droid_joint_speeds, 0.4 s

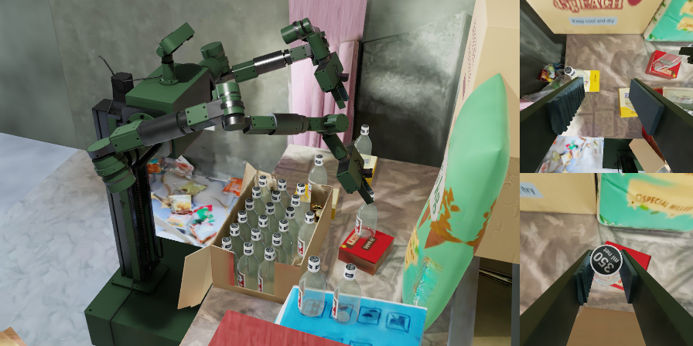R joints 22 104 -38 -52 105 51 59, 680 -22 197, 56 7 -82, 12 -99 0, 28. L joints -18 67 -22 -103 -84 111 -78, 517 254 367, 47 2 -88, 3 -100 0, 52. Camera 872 -1534 1303, -28 77 -56, 94 34 0

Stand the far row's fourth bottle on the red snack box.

[0.00, -0.01, 0.01, 0.00, 0.00, -0.01, -0.04, 0.40, 0.00, 0.00, 0.00, 0.00, 0.00, 0.00, 0.00, 0.39]
